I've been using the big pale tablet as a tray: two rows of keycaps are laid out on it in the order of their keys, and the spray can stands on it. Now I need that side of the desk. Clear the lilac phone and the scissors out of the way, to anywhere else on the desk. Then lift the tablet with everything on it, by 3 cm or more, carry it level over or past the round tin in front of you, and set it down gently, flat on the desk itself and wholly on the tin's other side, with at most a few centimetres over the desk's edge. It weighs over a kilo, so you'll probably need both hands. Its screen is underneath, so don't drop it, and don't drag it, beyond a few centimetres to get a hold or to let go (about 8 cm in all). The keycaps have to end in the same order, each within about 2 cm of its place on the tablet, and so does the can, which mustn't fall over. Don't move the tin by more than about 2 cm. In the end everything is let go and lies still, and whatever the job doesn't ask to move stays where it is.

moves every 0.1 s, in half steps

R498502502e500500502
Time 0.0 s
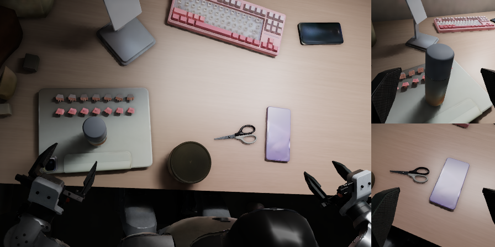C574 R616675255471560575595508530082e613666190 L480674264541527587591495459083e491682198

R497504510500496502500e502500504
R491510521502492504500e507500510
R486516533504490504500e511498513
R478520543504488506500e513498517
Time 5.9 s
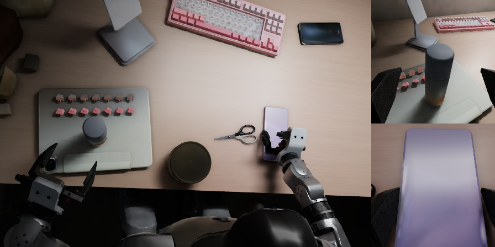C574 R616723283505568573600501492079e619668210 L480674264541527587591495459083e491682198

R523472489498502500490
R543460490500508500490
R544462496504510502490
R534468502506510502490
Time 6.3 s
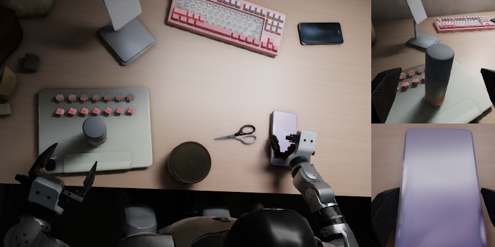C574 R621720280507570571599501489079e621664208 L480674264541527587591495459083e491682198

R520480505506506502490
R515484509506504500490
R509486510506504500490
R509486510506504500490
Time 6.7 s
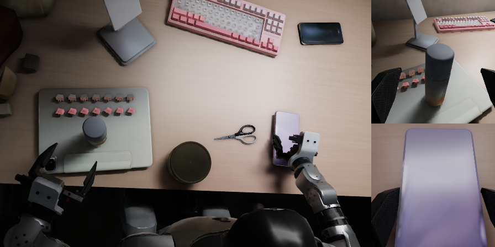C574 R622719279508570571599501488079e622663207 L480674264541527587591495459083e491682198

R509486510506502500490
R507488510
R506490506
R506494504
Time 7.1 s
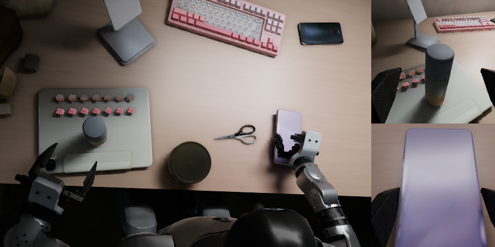C574 R623718280508569572599502487079e622663207 L480674264541527587591495459083e491682198

R504496502
hold
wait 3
R510498497500506500490
R520496493500510500490
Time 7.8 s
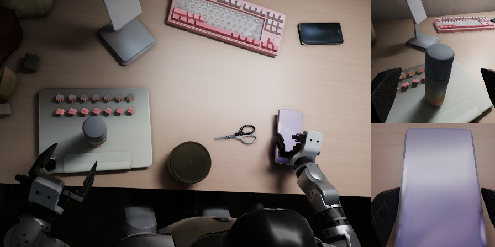C574 R624717280509568573599502486079e622663207 L480674264541527587591495459083e491682198

R547490485500522500490
R571486478500532500490
R600484470500548500490
R614488464500558500490
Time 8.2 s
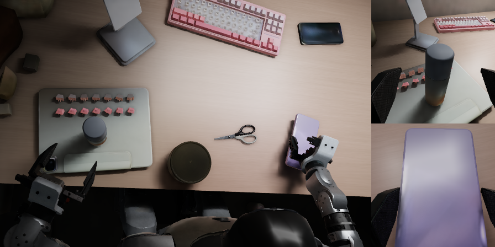C574 R637716276524569568594501465079e622662205 L480674264541527587591495459083e491682198

R626494461502566500490
R628502457502566500490
R624512455500562500490
R622516455500556500490
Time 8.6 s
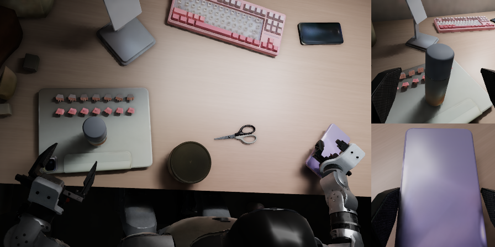C574 R658716270548568555574502433079e622663207 L480674264541527587591495459083e491682198

R604526460498542500490
R590534459496528500490
R560538467496512500490
R542538470494504498490
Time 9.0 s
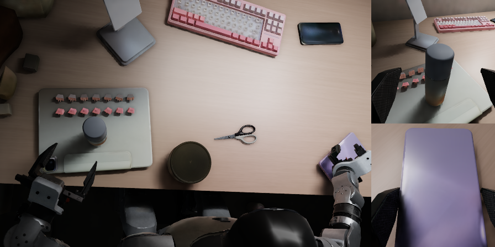C574 R672721265556568547562504421079e621666213 L480674264541527587591495459083e491682198

R521532481494500498490
R511524487494500496490
R505516490494498496514
R500510492
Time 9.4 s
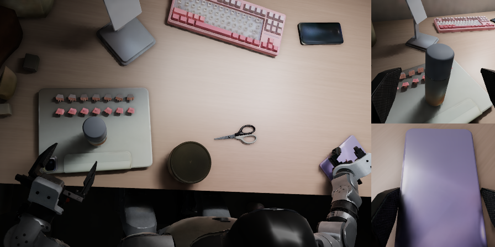C574 R675723264557567547561503421080e620667217 L480674264541527587591495459083e491682198

R498510494
R496512494494498502500
R496512492494498502500
R494512492494498502500
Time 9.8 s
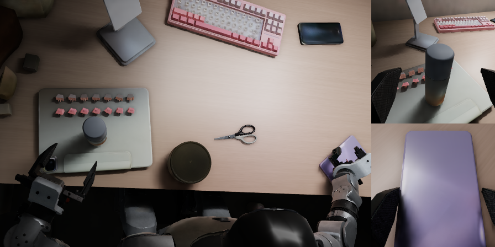C574 R675723264557567547561503421081e620667217 L480674264541527587591495459083e491682198

R494510494
R496506494
R498504496
hold
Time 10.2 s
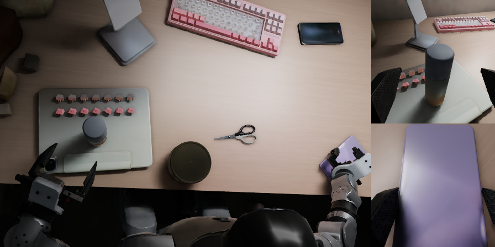C574 R674724264556568547562502422081e620667217 L480674264541527587591495459083e491682198

hold
hold
R500492498
R500482500
R500470502
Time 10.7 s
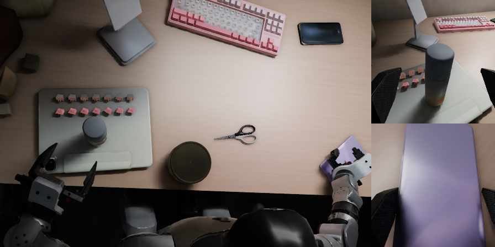C574 R674723263556569546563501422081e621666215 L480674264541527587591495459083e491682198

R502458506
R477460513502484498500
R451464521500470498500
R418472533496444496500
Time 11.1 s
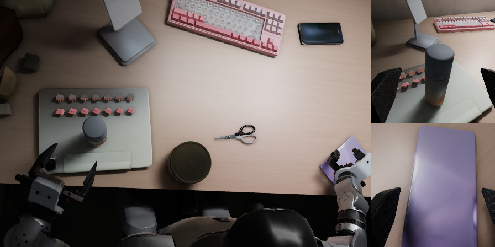C574 R669718262551570549571497430081e623662209 L480674264541527587591495459083e491682198

R400474544494428496500
R396480542492416494500
R398486538492412494500
R406490531490410495500
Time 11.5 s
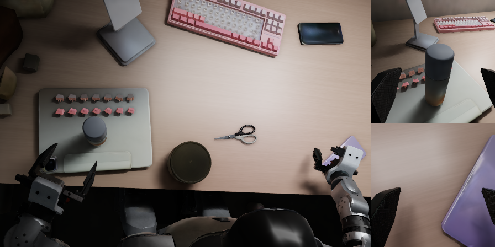C574 R652716268524573563596492473081e624656206 L480674264541527587591495459083e491682198

R409494527488410495500
R415496521488410493500
R415498521488410493500
R419498517486410493500
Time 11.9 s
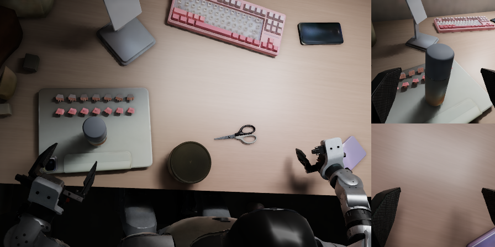C574 R636715272490578562595489529081e626653210 L480674264541527587591495459083e491682198

R423500512486412493500
R424504508483412491500
R422504508483410491500
R420506506483410491500
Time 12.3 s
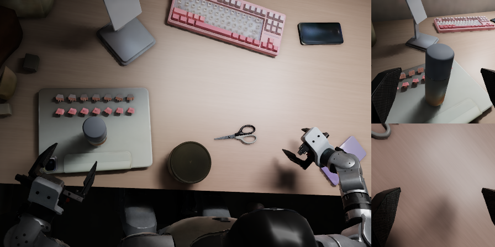C574 R623714276465584542566490575081e625654219 L480674264541527587591495459083e491682198

R418508505483410491500
R416508505483412491500
R412508507483412491500
R412506509484420493500
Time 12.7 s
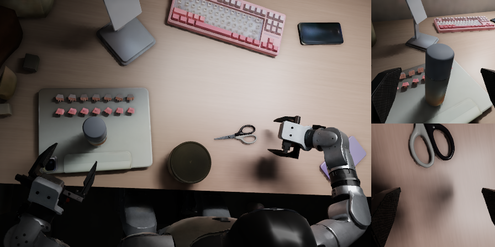C574 R606715279454588512517496598081e621658231 L480674264541527587591495459083e491682198

R414506511486428493500
R436504508490450495500
R456502504494468496500
R478498503498484498500
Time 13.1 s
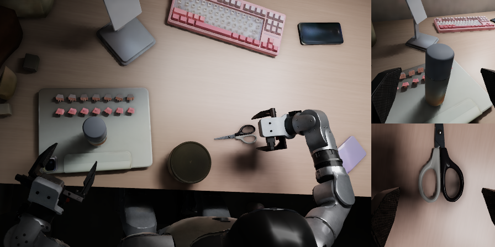C574 R596717280456590492488503599081e616661240 L480674264541527587591495459083e491682198

R486494507502492500500
R490492509
R490490509
R490490509
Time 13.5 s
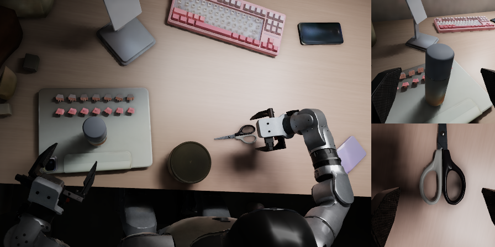C574 R596717279457590490486504599081e615661241 L480674264541527587591495459083e491682198

R491490511
R494492508
R496494506
R496496504
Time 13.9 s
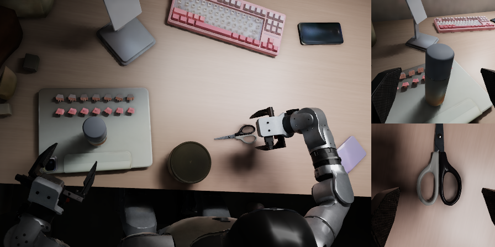C574 R595716280457590491486503599081e615661241 L480674264541527587591495459083e491682198

R496498502
hold
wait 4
R502508498
R502518498
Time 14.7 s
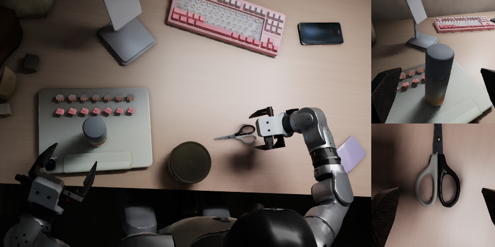C574 R594716281456589492486502599081e615661241 L480674264541527587591495459083e491682198

R504534498
R506546496
R510540495
R510530495
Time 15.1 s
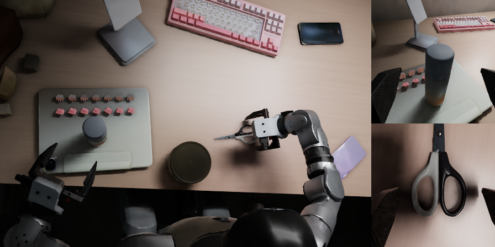C574 R594723280455589492486502599081e612664243 L480674264541527587591495459083e491682198

R510516495500498496460
R506510496498498498460
R506504498498498498468
R506504498498498498478
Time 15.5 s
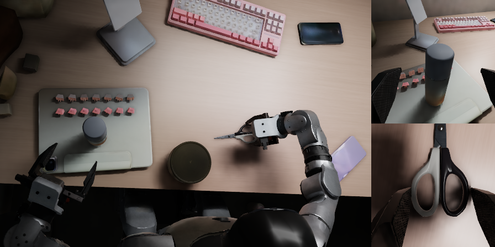C574 R594724281455589492486502599057e610664244 L480674264541527587591495459083e491682198

R504504496498498496478
R504504496498498496478
R502496496
R502488496
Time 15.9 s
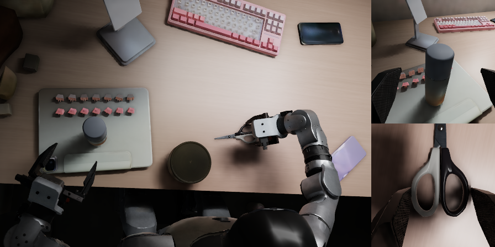C574 R595723281456589491485502599057e611664244 L480674264541527587591495459083e491682198

R488474505500504500490
R475464511500508502490
R471468514500510502490
R473478512500510502490
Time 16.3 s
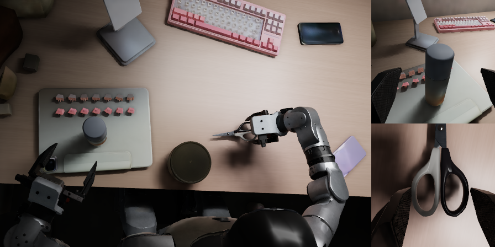C574 R592719282457590492488502599057e613662242 L480674264541527587591495459083e491682198

R484490507500508502490
R492494504
R498496504
R500496504
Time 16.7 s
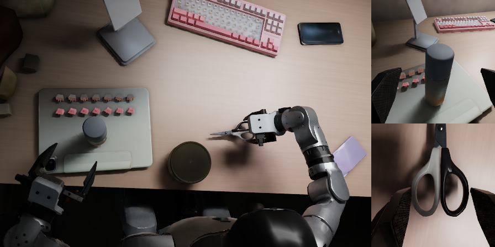C574 R590718282457590493490503599057e613662242 L480674264541527587591495459083e491682198

R500496504
R500496504
R500496502
hold
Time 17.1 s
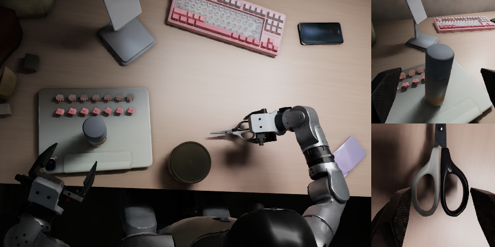C574 R590718282456590493491503600057e613662242 L480674264541527587591495459083e491682198

hold
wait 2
R488496505500504500490
R479492511500510500490
R449486527500528500490
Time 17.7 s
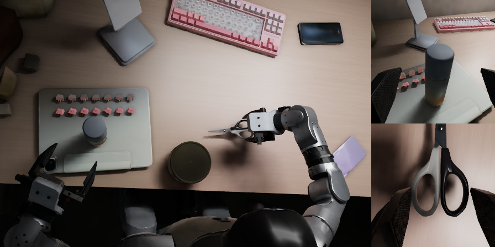C574 R588717283456590495495503600057e613662242 L480674264541527587591495459083e491682198

R422484540500544500490
R395490554500560500490
R387500560500570500490
R403516554500562498490
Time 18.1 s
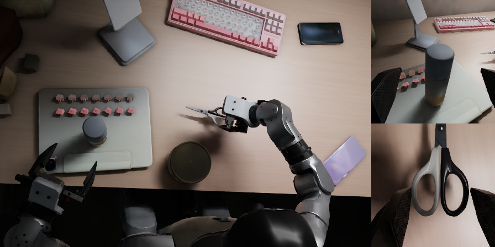C574 R571716291455589509524503597057e607666246 L480674264541527587591495459083e491682198

R424528546498552496490
R454534535500532494490
R473536526500516494490
R493528516502506496490
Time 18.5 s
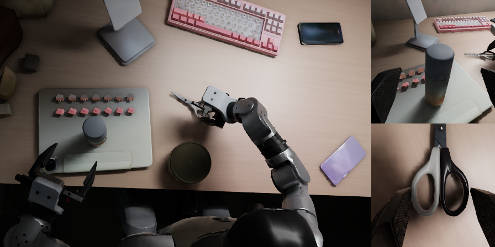C574 R559722297459589517547505588057e595670250 L480674264541527587591495459083e491682198

R493520510
R496510506504498498525
R496506502502496498525
R498504500502496496519
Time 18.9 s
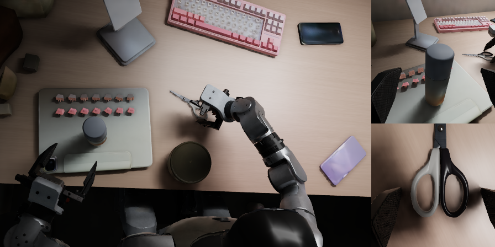C574 R559724298458589519547504588079e593670251 L480674264541527587591495459083e491682198

R498504498
R498504498
R498504498
hold
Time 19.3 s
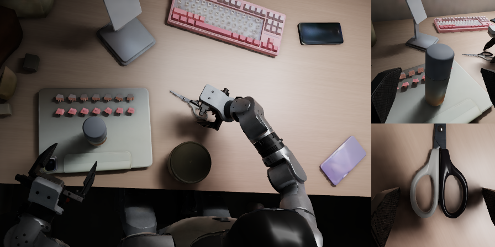C574 R558724298459589519546503588080e593670251 L480674264541527587591495459083e491682198

hold
hold
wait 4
R500492498 L502506496
R500484498 L502514492496498498500
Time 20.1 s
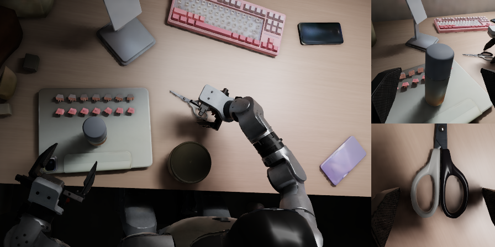C574 R559724298460590518546502589081e593670251 L480674264541526588591495459083e491682198

R500472498 L496536492490496495500
R498460504 L490554493483494491500e504486470
R478456493498500504500 L472576506473488485500e487482479
R455456482494500504500 L461584518465486478500
